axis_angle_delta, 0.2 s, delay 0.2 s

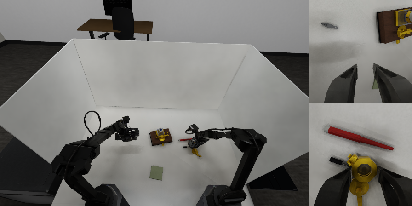R 360 -249 26, 23 11 -97, 40 -92 0, 46. L 332 178 144, 18 -34 -92, 0 -94 35, 27. Camera -114 69 943, 70 -3 -72, -1 -100 3

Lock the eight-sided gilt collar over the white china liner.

right position: 0.0 0.0 5.1; rotation: 0.34 -0.78 -0.52 0.3; gripper: 3.3
left position: 0.0 0.0 0.0; gripper: 2.6
